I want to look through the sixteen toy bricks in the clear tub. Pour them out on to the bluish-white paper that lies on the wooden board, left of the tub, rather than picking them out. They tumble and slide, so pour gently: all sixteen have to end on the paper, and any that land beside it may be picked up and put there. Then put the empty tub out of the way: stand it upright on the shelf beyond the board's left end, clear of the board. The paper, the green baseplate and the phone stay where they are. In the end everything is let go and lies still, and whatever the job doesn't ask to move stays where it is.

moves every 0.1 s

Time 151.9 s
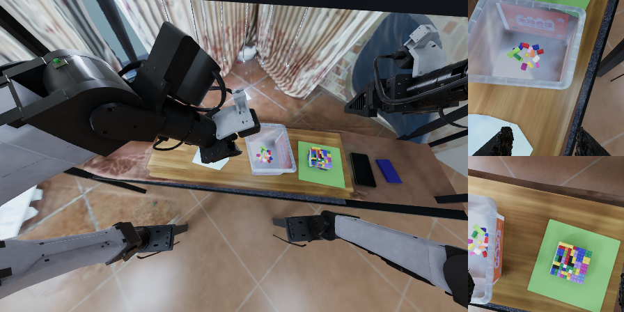C566 R588565314495588548600500510094 L508578292562577516522503402043

L522497494503514494500
L522498494502514495500
L522498494502513495500
L520496495502511495500
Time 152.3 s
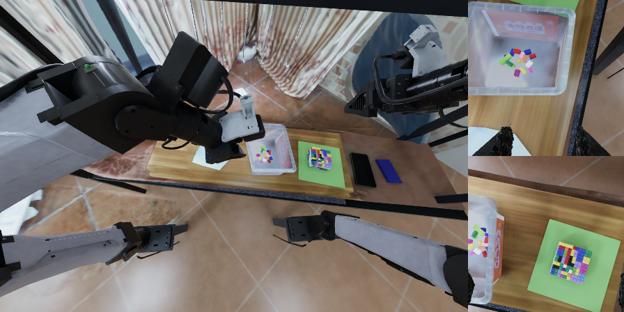C566 R588565314495588548600500509094 L511580291563577512514504401043

L520493495503511494500
L520492495503511494500
L520492495503511494500
L518492496502510494500
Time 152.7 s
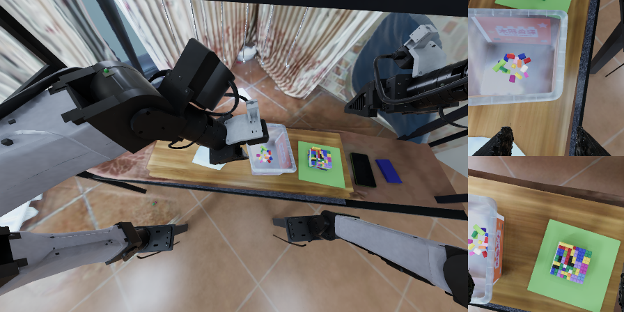C566 R588565314495588548600500509094 L514582290564577508507504400043

L515489497502508494500
L514487498502506494500
L513487498502505494500
L512488498502505494500
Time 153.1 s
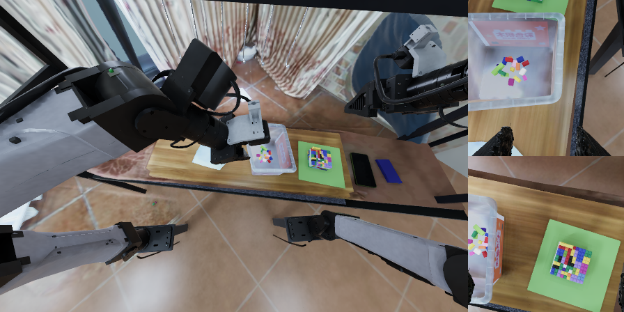C566 R588565314495588548600500509094 L515581290564576507505505400043

L512489498502505495500
L511489497501505495500
L511490497501504495500
L511490497501504495500
L511490497501504495500
L511490497501504495500
L511490497501504495500
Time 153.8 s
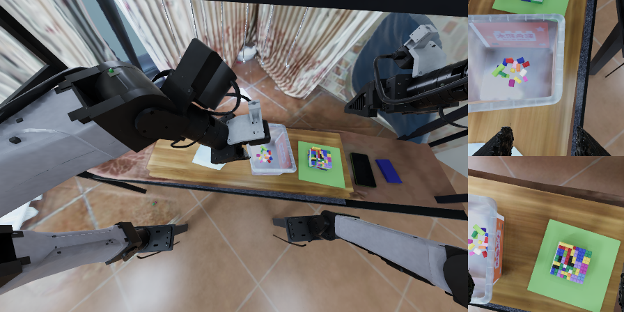C566 R588565314495588548600500509094 L515581290565576507505505400043

L511490497501504495500
L510491498501504496500
L507493499501503497500
L504496500
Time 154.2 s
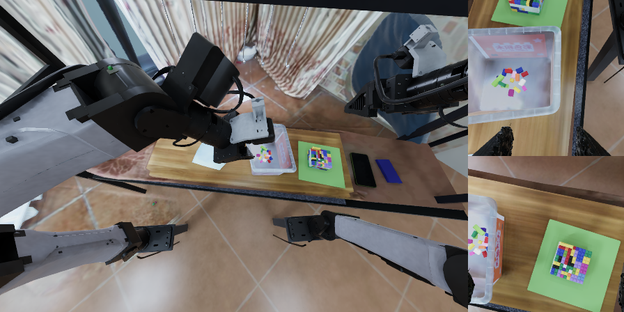C566 R588565314495588548600500509094 L517579290567574506502506400043

hold
hold
hold
hold
L509510500
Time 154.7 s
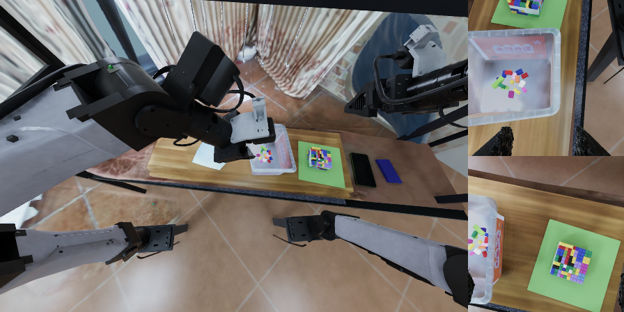C566 R588565314495588548600500509094 L518579290568573506502506400043

L518520499
L526531499
L528540500
L522541502499497502500
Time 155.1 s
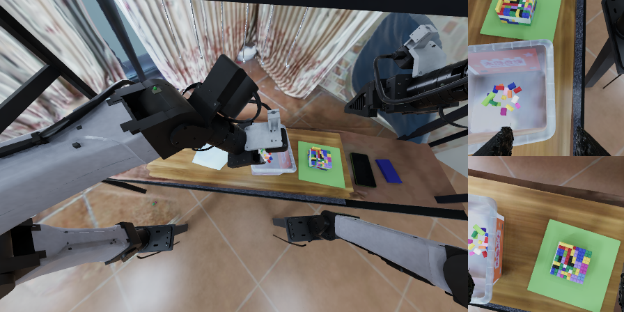C566 R588565314495588548600500509094 L527585288569572502497506400043

L522540506499496502500
L523539507500496502500
L521536507500496502500
L521540505500496502500
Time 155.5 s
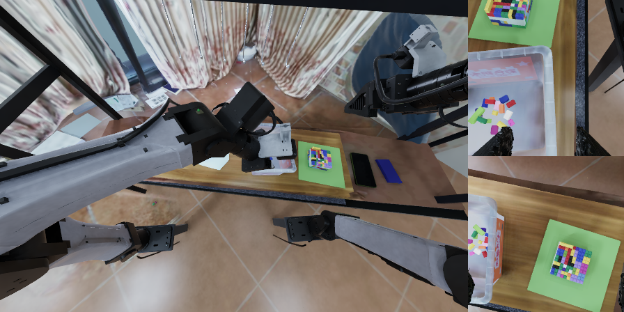C566 R588565314495588548600500509094 L534593288570572501495506400043

L522542505500496502500
L519539505500495502500
L520540505500495503500
L517538506500495503500
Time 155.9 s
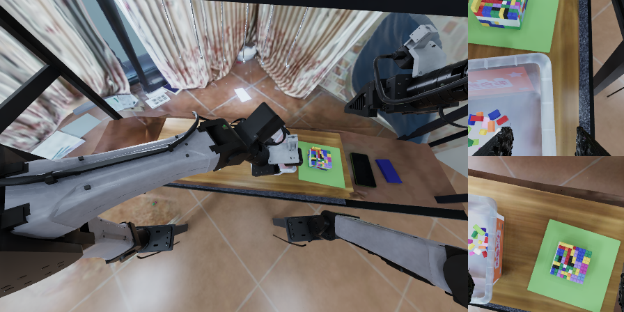C566 R588565314495588548600500509094 L543604288569572500494506400043

L516535507501495502500
L512528507501494502500
L510522507501494501500
L508518507501495501500
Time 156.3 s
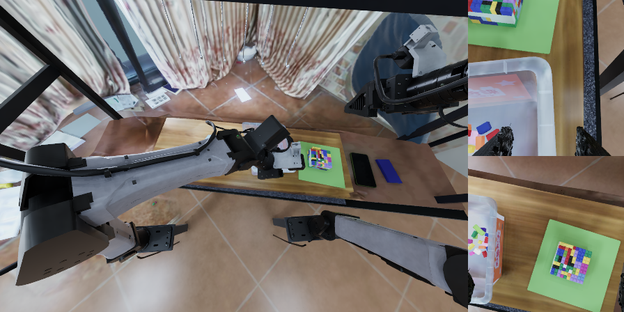C566 R588565314495588548600500509094 L548611288569572500495506400043

L507518507501495501500
L505517507501495502500
L505514507501495502500
L504512506501495502500
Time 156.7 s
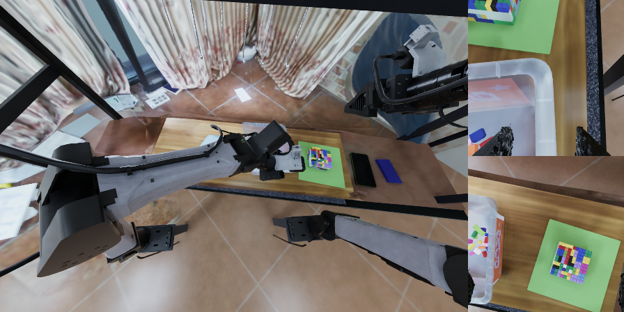C566 R588565314495588548600500509094 L550615288569573500495505400043

L505511507501495501500
L505510508501495501500
L504508508501495501500
L503505508501495501500
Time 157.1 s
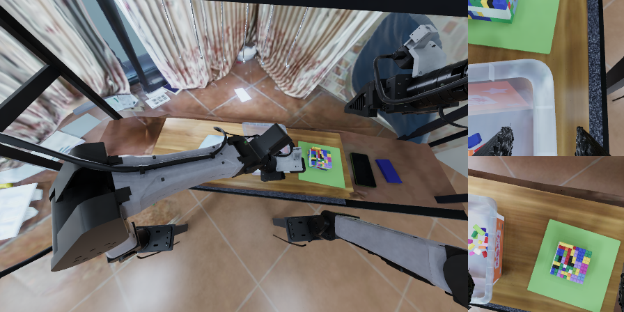C566 R588565314495588548600500509094 L551618288568573500495505400043

L501503507501495501500
L501502507501496501500
L500503507501496501500
L500504506501496501500
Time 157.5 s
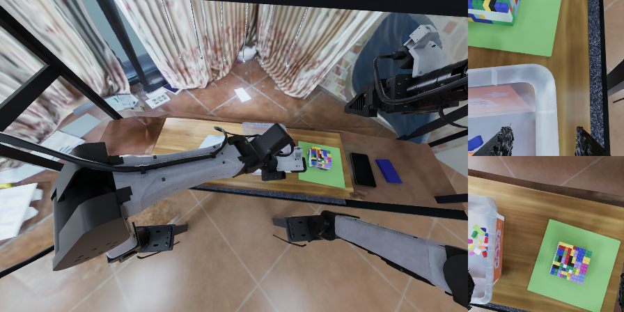C566 R588565314495588548600500509094 L552617288569573501495505400043

L499505506501496501500
L499505506501496501500
L498505506501496502500
L498506505501496502500
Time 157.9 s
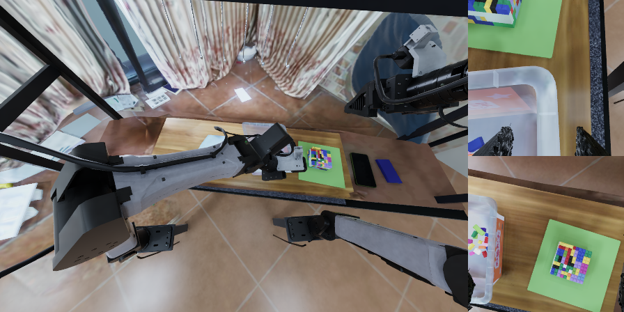C566 R588565314495588548600500509094 L552617288569572501495506400043

L498506505501496502500
L498506505501496502500
L498506506501496502500
L498506506501496502500
L498506505500496502500
L498505504500496502500
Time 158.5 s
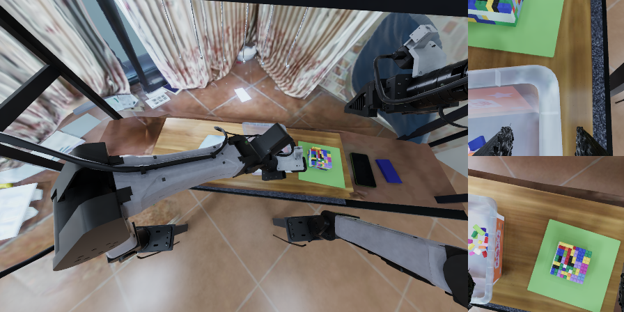C566 R588565314495588548600500509094 L552617288569572502496506400043

L498505504500497501500
L498505504500497501500
L498505504500497501500
L498505503500497502500
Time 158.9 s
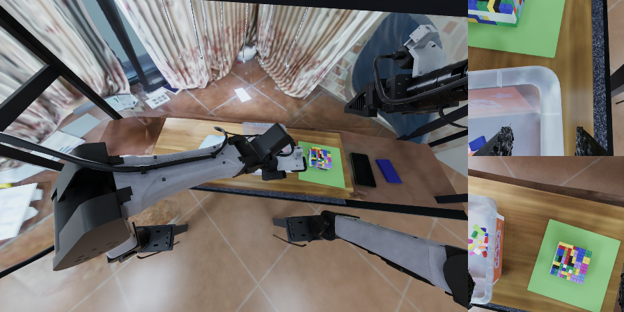C566 R588565314495588548600500509094 L552617289569572502496507400043

L498506503500497502500
L498505503500497502500
L498505503500497502500
L498505503500497502500
L497506503500497502500
L498505503500497502500
L498505503
L498505502
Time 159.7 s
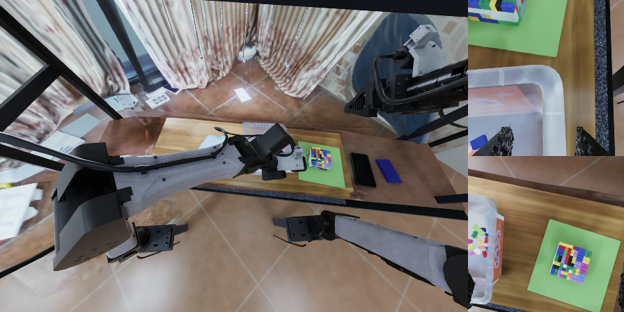C566 R588565314495588548600500509094 L552617289569573503497507400043

L498505502
L498504502
L498504502
L498504502499498501460
L498504502499498501460
L498504502499498501480
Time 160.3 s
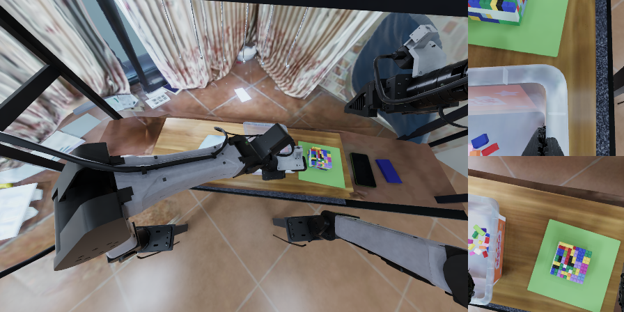C566 R588565314495588548600500509094 L552617289569573503498507400003

L498504501
L498504501
L498504501
L498504501
L498504501
L498504501
L498504501
L497498501
L496492500
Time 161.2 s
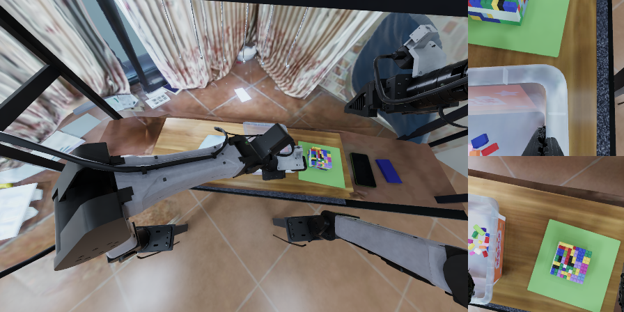C566 R588565314495588548600500509094 L552617289569573504498507400002

L494479501
L491465501
L485445503499499501499
L481426506499498499499
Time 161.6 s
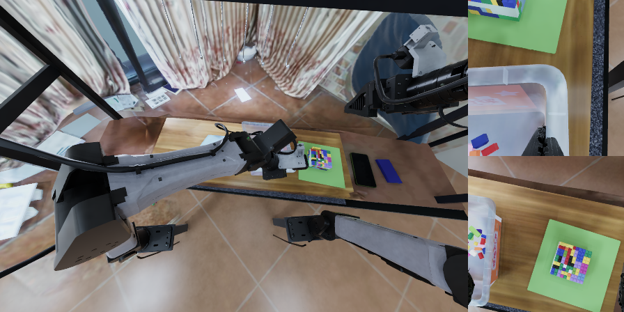C566 R588565314495588548600500509094 L551614289565576502500503400002

L484431505500499497499
L481428507496494494499
L477430506490490492499
L475432506485486491499
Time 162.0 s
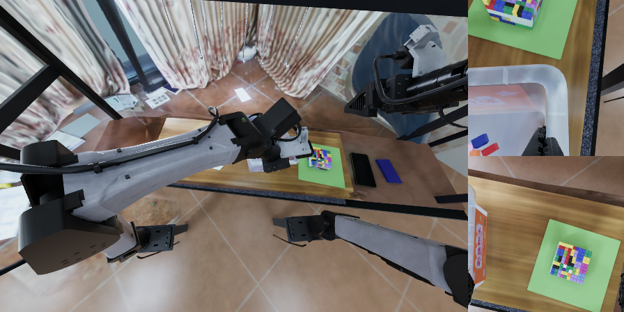C566 R588565314495588548600500509094 L548603292565576503508496400002

L474430507484484490499
L473430508484483488499
L473431507484483486499
L472435508484483484499
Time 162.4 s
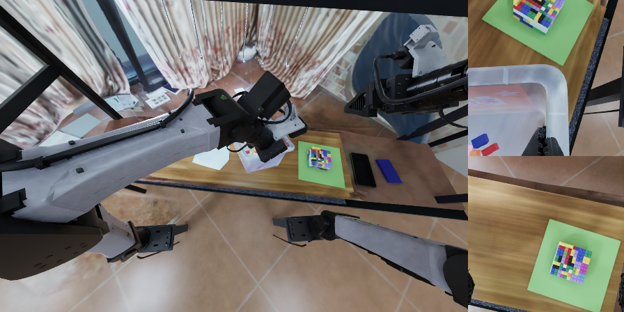C566 R588565314495588548600500509094 L541592297569572504528478406002

L472440508484483484499
L471448508484484483499
L471455507484484483499
L472460509485484482499
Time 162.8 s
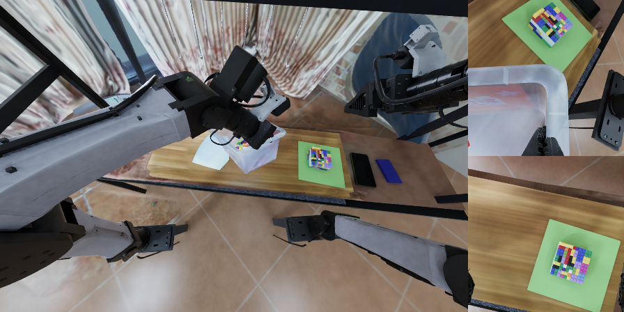C566 R588565314495588548600500509094 L533585301575566506544459420002

L474459511487484480499
L474457513489484479499
L474457514490485478499
L475458515491485477499
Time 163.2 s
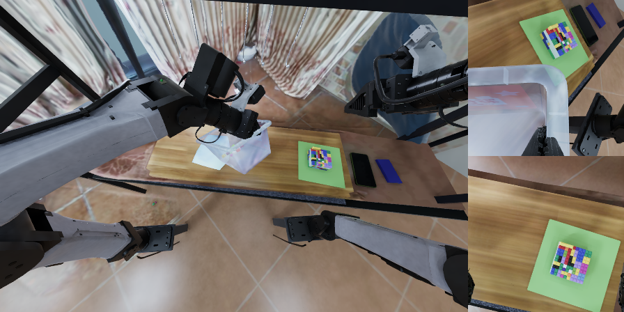C566 R588565314495588548600500509094 L524583307580559512553441440002

L475461515491485477499
L475464515492485476499
L475464515493486476499
L474465515494486475499
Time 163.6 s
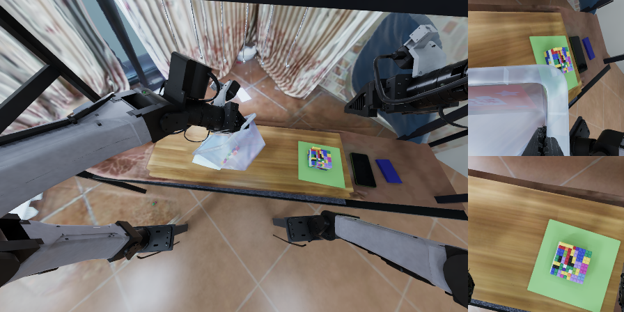C566 R588565314495588548600500509094 L516584313584551520554425462002

L474465516495486475499
L474467515496486474499
L475468515497486474499
L476469515498486474499
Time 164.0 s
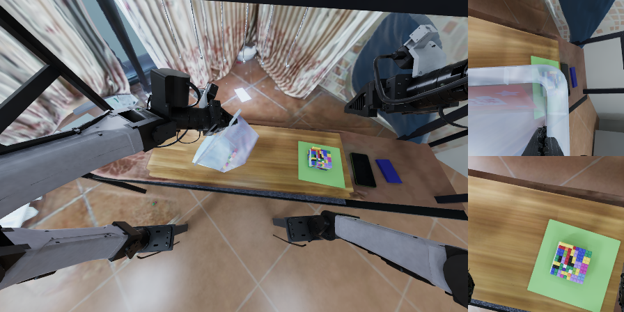C566 R588565314495588548600500509094 L508587320586541531547413485002

L476468516499486473499
L477468514501487474499
L479466512503489475499
L482465509505491478499
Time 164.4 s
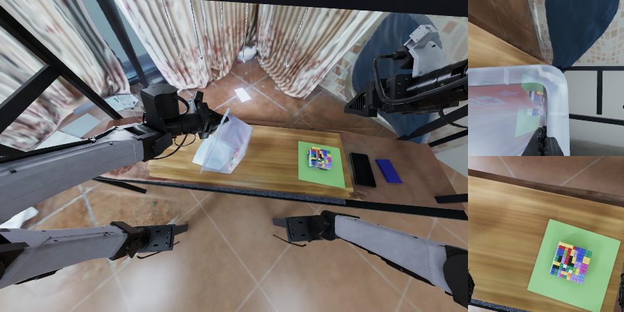C566 R588565314495588548600500509094 L501591325586529542532405502002

L485465508507492481499
L487468506507493484499
L488472505507494486499
L488476506507494488499
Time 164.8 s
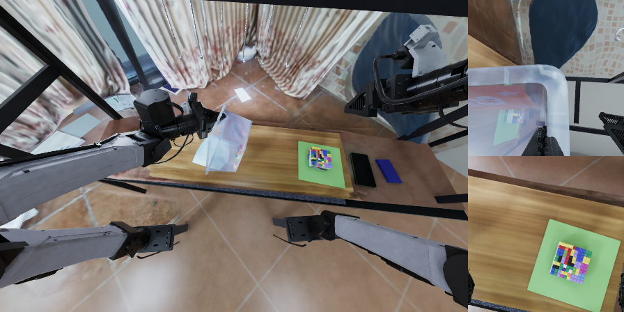C566 R588565314495588548600500509094 L499589326586521546520402506002

L489478506508495491499
L489481506507495492499
L488485506506495492499
L487489506505494492499
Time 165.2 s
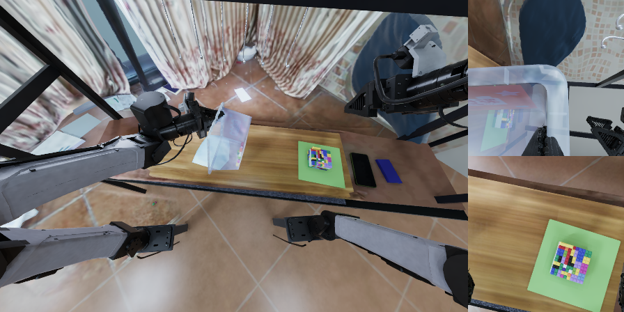C566 R588565314495588548600500509094 L498587327586515549513401506002

L489489505505495494499
L491486504507496495499
L492483503508497496499
L493484502508498497499
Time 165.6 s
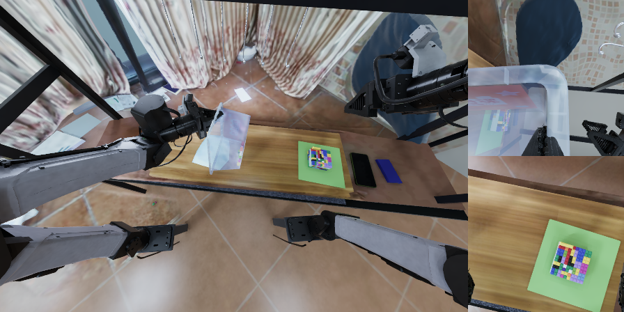C566 R588565314495588548600500509094 L497588328585512551510401508002

L493486502507498498499
L493487502507498498499
L493487502507498498499
L493487502507498498499
L493487502507498498499
L493487502507498498499
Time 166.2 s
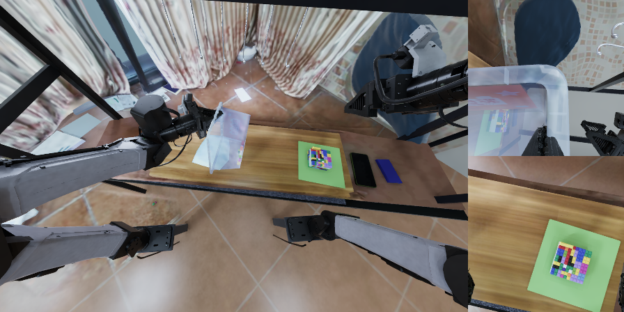C566 R588565314495588548600500509094 L497587328585511552509401507002

L493488501506498499499
L495489500505498499499
L495490500505499499499
L495490500505499499499
L495490499505499499499
L495490499505499499499
L495490499505499499499
L495489500505499499499
L495489500505499499499
L496489499505499499499
